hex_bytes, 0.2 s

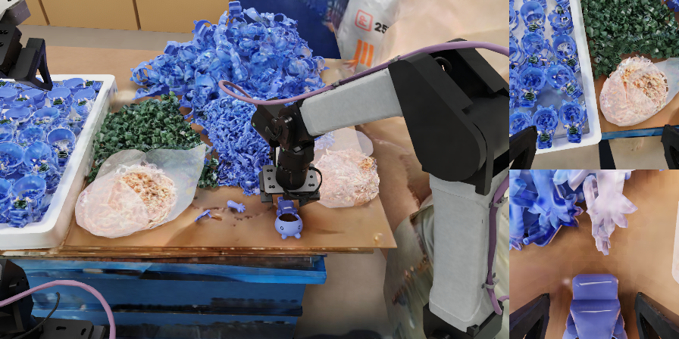R 82 568 489, -1 99 15, 100 0 9, 61. L -353 292 480, 5 89 45, 100 -1 -8, 90. Camera 588, 2 70 72, 100 -3 0

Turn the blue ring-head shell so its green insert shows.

81880A7E7800800800519800800800800800800000
